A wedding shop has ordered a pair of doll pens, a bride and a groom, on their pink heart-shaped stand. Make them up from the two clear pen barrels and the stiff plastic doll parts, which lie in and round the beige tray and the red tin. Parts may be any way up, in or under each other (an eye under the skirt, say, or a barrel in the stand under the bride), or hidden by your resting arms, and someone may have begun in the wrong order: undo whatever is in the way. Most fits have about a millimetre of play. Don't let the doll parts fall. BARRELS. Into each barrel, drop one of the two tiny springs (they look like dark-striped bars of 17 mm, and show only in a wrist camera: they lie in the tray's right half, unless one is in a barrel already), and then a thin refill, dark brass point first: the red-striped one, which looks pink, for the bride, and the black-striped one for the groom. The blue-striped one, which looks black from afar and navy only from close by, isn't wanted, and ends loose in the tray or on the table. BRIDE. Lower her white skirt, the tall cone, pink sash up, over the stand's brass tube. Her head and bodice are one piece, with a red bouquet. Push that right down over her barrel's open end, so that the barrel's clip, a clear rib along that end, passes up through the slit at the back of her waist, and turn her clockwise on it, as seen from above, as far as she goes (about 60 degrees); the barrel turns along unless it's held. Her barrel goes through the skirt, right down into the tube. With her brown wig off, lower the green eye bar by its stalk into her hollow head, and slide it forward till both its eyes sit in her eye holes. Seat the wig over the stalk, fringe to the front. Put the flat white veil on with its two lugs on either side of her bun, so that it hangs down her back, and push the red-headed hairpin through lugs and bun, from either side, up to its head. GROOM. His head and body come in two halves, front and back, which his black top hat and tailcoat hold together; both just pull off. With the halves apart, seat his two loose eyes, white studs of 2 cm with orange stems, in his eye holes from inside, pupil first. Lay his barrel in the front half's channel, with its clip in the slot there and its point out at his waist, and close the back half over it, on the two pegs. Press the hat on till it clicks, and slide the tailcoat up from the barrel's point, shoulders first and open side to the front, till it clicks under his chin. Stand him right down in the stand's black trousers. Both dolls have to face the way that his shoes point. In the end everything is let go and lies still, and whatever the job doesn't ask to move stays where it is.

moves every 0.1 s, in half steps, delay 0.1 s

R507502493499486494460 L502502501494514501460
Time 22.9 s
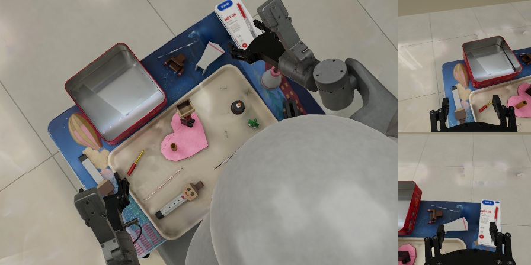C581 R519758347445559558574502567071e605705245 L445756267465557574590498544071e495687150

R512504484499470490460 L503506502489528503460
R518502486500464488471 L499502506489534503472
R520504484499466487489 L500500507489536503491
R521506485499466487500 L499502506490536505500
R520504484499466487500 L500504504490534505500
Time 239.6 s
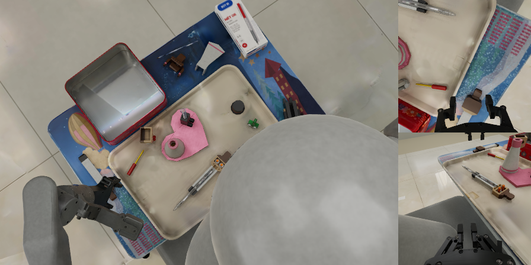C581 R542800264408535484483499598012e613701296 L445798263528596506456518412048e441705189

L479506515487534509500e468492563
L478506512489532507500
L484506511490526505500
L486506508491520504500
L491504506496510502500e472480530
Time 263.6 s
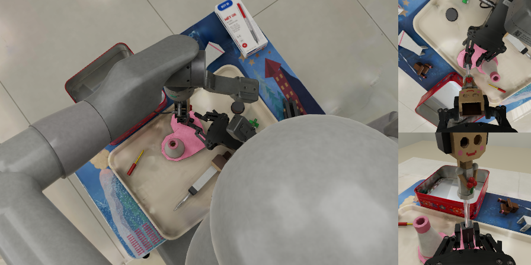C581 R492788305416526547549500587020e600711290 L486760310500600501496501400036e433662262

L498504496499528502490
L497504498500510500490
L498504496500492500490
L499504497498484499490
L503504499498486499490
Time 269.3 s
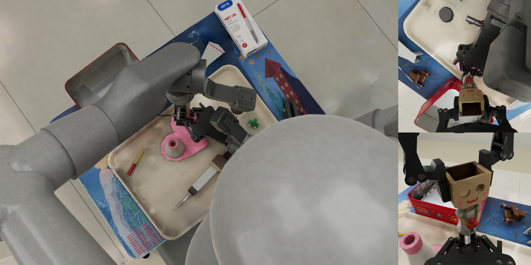C581 R484791310415527546548500588007e593714292 L486770310500600500489500401036e435668262

R499500497502464501493 L497500498499538502490
R499500497502464501493 L496500500499538502490
R498500499501464498493 L494500501501538503490
R498500499501464498493 L494500501501538503490
R498500499503466499493 L494500501502538501490
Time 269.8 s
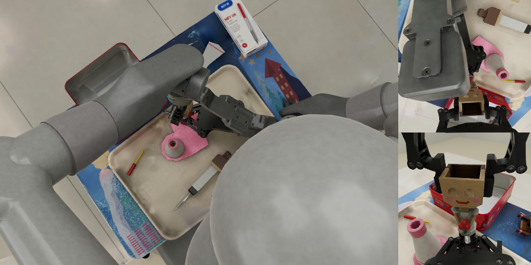C581 R484791309405527517518500598007e595709301 L487770310500600501456501410036e436664264

R500500500502466501493 L496500502500538500490e500496500
R500500500500464500493 L496500502500536500490e502498501
R500500500501464498493 L496500502500534500490
R500500500503466499493 L496500502501536503490
R499500502502466501493e469500516 L495500504502538504490
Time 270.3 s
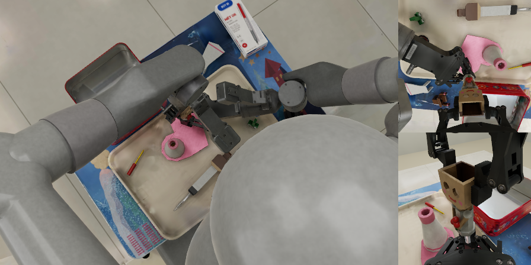C581 R484791307405527485485500599008e591706309 L487770310501600500428501431036e436662265

R496500502500466500493 L492500505502538501490
R496500502500466500493 L492500505502538501490e498502496
R496500502503466499493 L494500506502520501490e494512494
R496502502503466499493 L495500504
R496502502500480500493 L495500504
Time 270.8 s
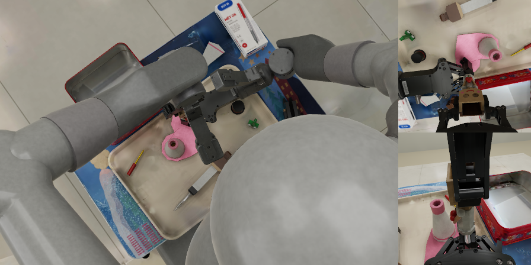C581 R485790307414527456454500589008e581707313 L487770310501600501412501453036e437661266

R495502504 L495500504
R498502503 L495500504
R498502503 L495500504
R498502503 L498500503
hold
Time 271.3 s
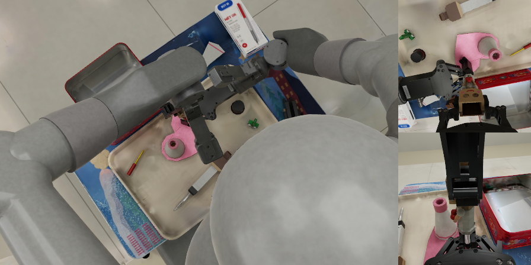C581 R485790307417526451449500586007e575707313 L487770310500600501412501453036e437662265

hold
R499500502500502500514
R499500502500502500513
R500500500500500500511
hold
hold
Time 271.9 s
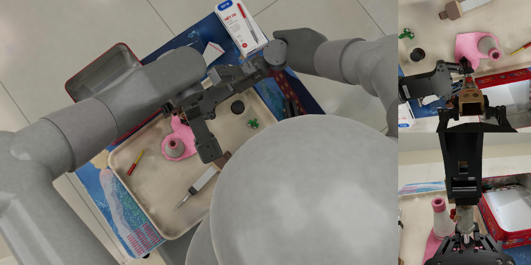C581 R485791307417527451450500586019e576707313 L486770310500600501412501453036e437662265

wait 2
R512496507
R523492512
R527494517
R516496508
R511498505
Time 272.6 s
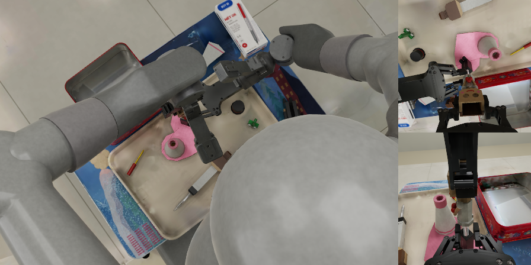C581 R488789309417527451449499586019e578706314 L486770311500600501412501453036e437662265

R513498506
R516498508
R515496507
R515496507
R515498507
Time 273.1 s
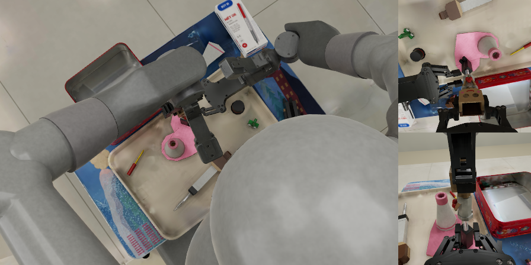C581 R491788311417526451449499586019e580705315 L486770311500600501412501453036e437662265

R510500504
R504500500
hold
hold
hold
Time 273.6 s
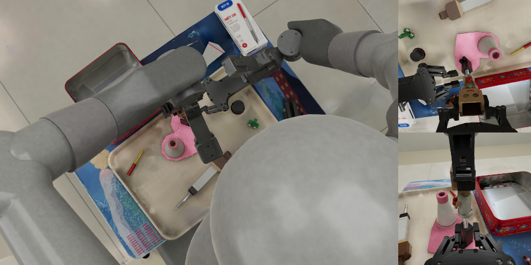C581 R492788312417526451449499586019e582704316 L486770311500600501412501453036e437661265

R524492518501498498500 L500482500
R545482538502494497500 L500464500
R552478549503494495500 L498456503
R539476555505492496500 L498450503
R530474561505490496500 L498446503
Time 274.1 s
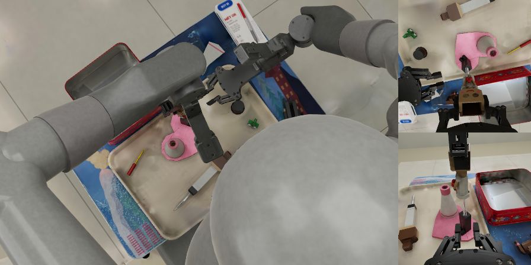C581 R501785318420529448445500584019e585701319 L486764310500600501412501452036e435658265

R516480553504494498500 L498456503
R479492518504496498500 L498460503
R446500485502494497500 L499458502
R431496471501492498500 L501456503
R433496468501492498500 L499464497500490500490
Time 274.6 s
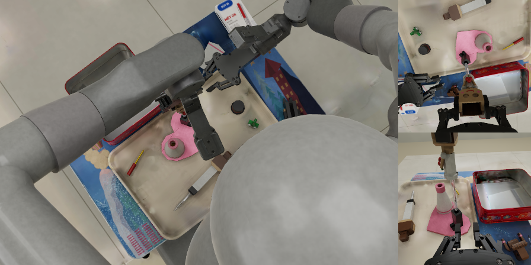C581 R497782323424533444441500580019e581699322 L486753310500600501412501452036e433652264

R435498464502490497500 L497472493500478500490e495468497
R436498462503490499500 L495476492502476501490e495466497
R462498478 L493474493502472501490
R489500491 L495474485501466498490
L493476481500464500490
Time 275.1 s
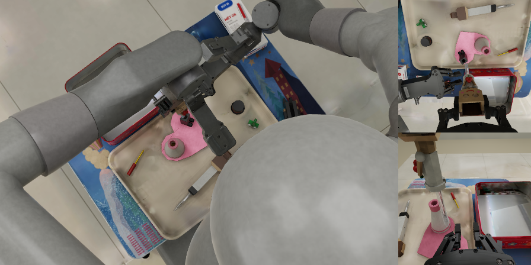C581 R484781316428534440436499577019e574700322 L485747308500600501425501434036e431646262

L493482477500464500490e490476486
L492488476500462500490e488474485
L487492475502464501490
L489496472501464498490
L491498469501464498490
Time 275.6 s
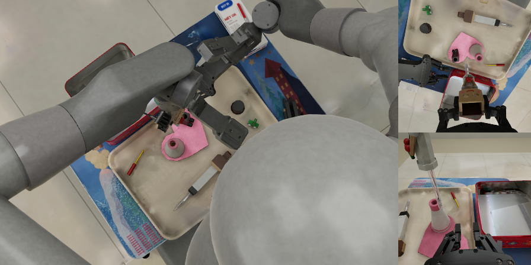C581 R485782316428534440436499577019e574700322 L482744301500600500453500412036e427644258

L499498483501480498490
L500498486501482498490e494492491
L498496485501476498490e493494489
L492496483500480500490
L498498492501490498490
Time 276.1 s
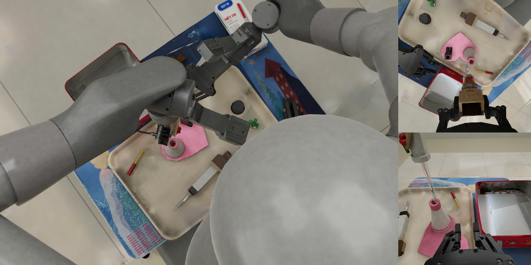C581 R485782316428534440436499577019e574700322 L480744296500600500475500403036e424644254

L501498494501490498490
L500498493501486498490
L501498491503486499490
L501498491503488499490
L502496489501488498490
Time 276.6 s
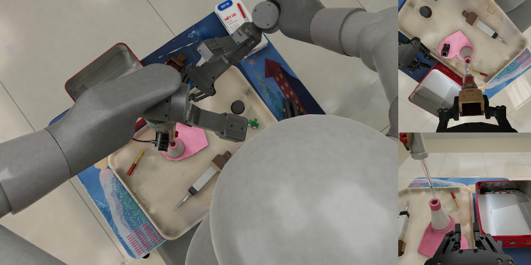C581 R485782316428534440436499577019e574700322 L479744293500600500487500401036e422646251

L500496493501490498490
hold
L503498502
L503498502
L502498504
hold
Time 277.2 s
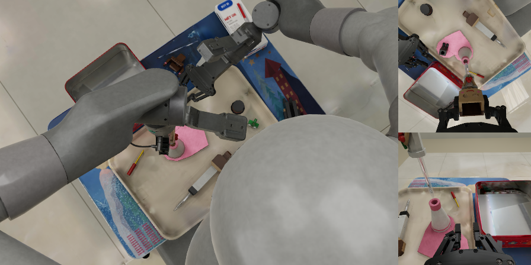C581 R485782316428534440436499577019e574700322 L479744292500600500493500400036e421647250

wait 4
L502504501497500501490
L503508502496500500490
L502526501
L499542497
L499550497
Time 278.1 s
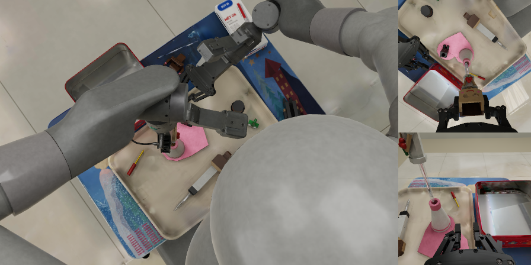C581 R485782316428534440436499577019e574700322 L480747293501600499493499400036e422649251

L500548496
L499548494
L498548496
L499546497
L499542497
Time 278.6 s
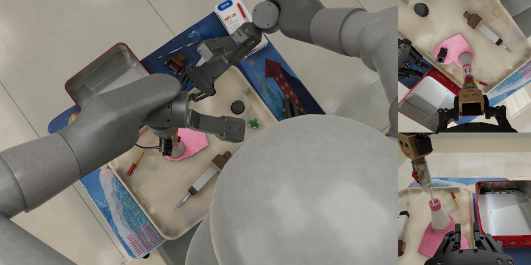C581 R485782316428534440436499577019e574700322 L480759293501600499493499400036e423656252

L499532497
L498526499
L498522499
L497520498
L498516499
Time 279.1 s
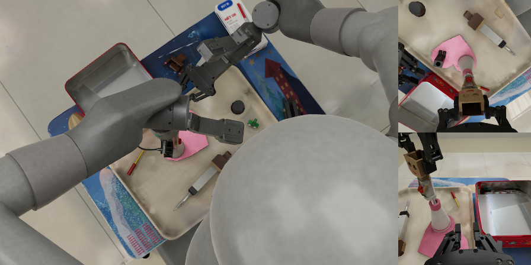C581 R485782316428534440436499577019e574700322 L480765292501600499493499400036e425660253

L498514499
L498514499
L498514499
L498514499
L498510499
